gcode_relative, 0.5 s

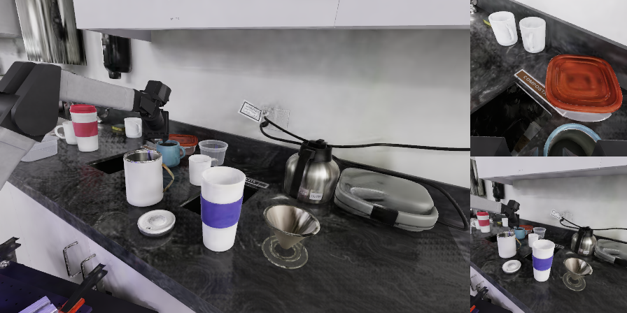R 590 142 90, 66 56 -50, 66 -75 3, 31. Camera 20 -492 348, 83 45 -34, 50 -86 8

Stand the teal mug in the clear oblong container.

G91 G1 X0.1 Y0.4 Z-0.5 A0.0 B0.0 C0.0 S30.4
